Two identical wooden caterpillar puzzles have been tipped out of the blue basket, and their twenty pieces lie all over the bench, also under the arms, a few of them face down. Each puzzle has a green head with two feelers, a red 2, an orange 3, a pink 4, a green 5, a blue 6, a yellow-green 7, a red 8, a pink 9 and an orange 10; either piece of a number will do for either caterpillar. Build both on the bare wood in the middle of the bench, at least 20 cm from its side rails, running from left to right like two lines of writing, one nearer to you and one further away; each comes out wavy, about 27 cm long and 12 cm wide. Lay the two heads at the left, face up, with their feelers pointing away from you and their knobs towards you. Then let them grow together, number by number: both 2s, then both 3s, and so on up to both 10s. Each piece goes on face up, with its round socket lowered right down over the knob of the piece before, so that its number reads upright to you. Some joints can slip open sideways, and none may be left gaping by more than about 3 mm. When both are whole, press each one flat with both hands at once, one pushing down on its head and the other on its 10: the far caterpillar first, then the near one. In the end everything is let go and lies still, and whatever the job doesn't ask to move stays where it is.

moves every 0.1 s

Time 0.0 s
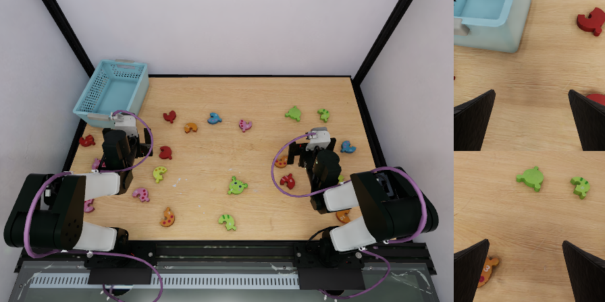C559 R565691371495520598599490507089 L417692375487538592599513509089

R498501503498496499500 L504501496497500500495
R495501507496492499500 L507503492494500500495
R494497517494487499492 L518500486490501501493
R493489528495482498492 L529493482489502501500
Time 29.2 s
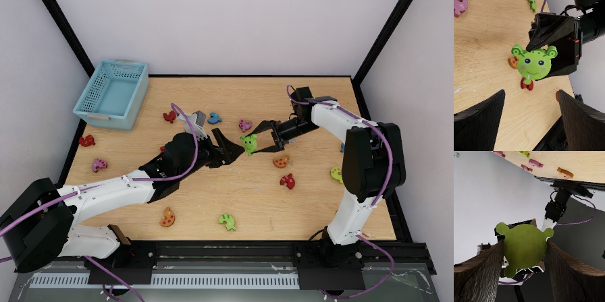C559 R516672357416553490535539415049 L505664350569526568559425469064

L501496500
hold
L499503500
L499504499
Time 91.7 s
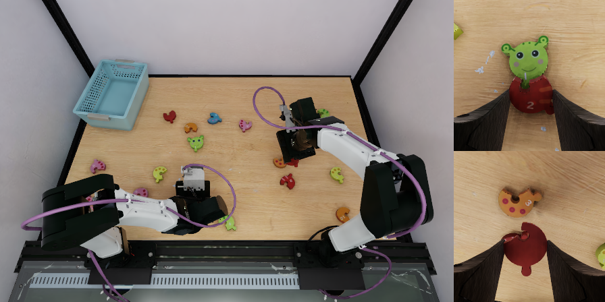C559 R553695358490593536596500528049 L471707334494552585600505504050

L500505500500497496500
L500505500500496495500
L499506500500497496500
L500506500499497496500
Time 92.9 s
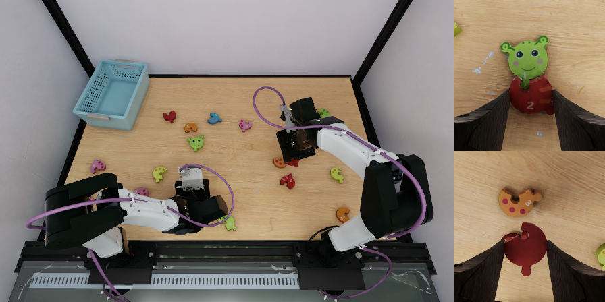C559 R553695358490593536596500528049 L472707335493550586600500508050

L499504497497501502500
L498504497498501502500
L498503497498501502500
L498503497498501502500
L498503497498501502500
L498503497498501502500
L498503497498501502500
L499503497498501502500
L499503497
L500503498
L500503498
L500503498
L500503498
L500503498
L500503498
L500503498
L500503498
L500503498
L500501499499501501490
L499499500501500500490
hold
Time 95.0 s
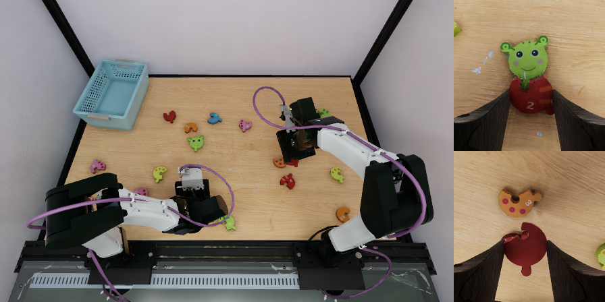C559 R553695358490593536596500528049 L472707335493550586600499509049

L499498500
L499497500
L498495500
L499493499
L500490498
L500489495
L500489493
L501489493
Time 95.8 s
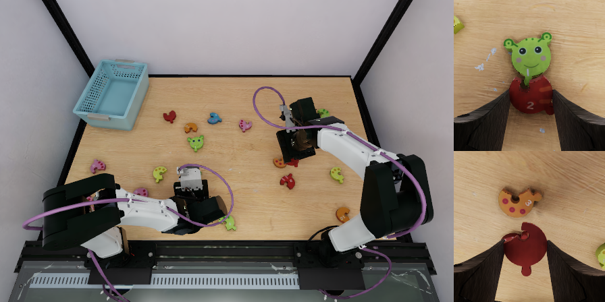C559 R553695358490593536596500528049 L471707333492552585600500509049

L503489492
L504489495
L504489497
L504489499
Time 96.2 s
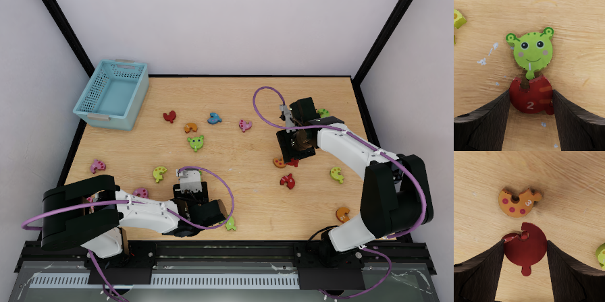C559 R553695359490593536596500528049 L470707332492552585599500510049

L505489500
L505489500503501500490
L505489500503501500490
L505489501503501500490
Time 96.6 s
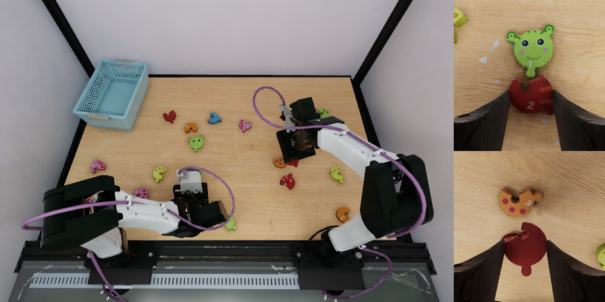C559 R553695359490593536596500528049 L470707331491553585600502509049

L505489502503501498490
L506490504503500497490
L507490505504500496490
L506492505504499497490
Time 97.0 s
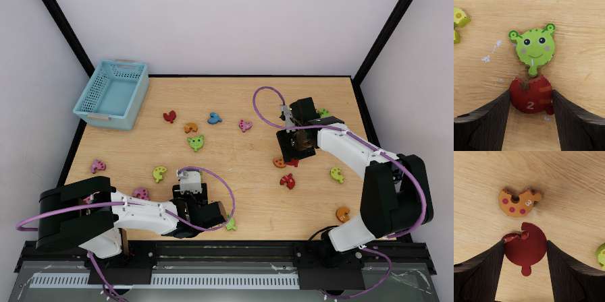C559 R553695359490593536596500528049 L470706330491553584600502509049

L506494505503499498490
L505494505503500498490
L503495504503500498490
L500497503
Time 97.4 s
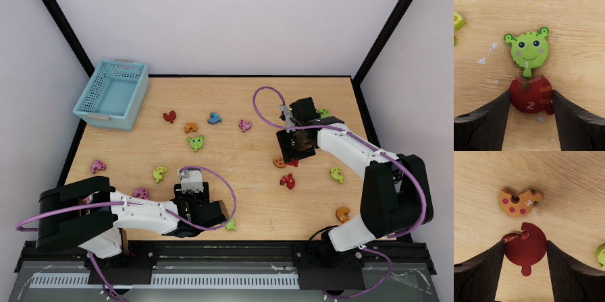C559 R553695359490593536596500528049 L472705331493552585600500508049

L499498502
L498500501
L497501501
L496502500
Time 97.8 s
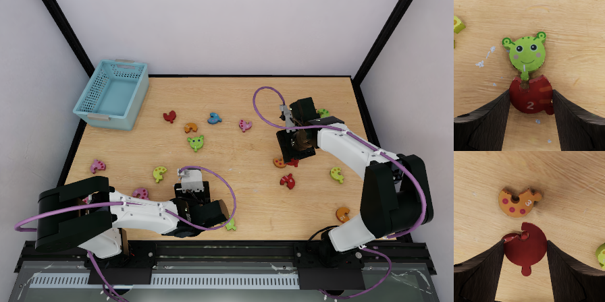C559 R553695359490593536596500528049 L472704332493551586600499508049

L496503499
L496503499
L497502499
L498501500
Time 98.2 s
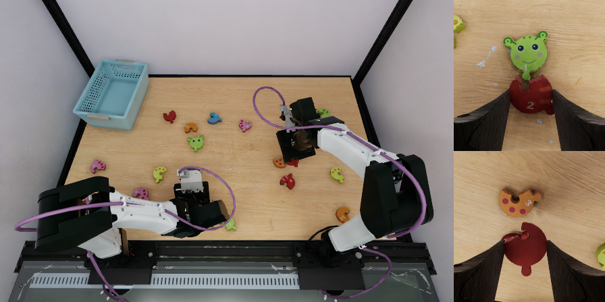C559 R553695359490593536596500528049 L472704332493550586600499508049

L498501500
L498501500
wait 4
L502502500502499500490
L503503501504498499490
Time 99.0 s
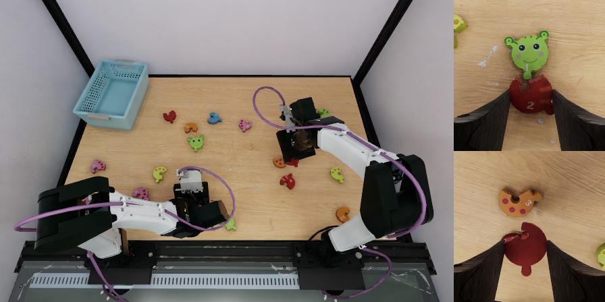C559 R553695359490593536596500528049 L471705332493550586600500508049

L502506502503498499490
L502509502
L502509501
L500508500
